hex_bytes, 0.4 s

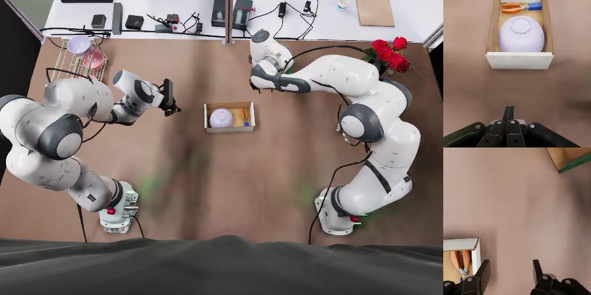R 209 1052 667, 22 98 -4, 97 -21 7, 56. L -231 1088 577, 53 85 3, 5 0 -100, 0. Camera 1219, -1 95 32, 100 1 0

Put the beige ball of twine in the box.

8A6A3A82383F84E8214B0800800800800800800FFF
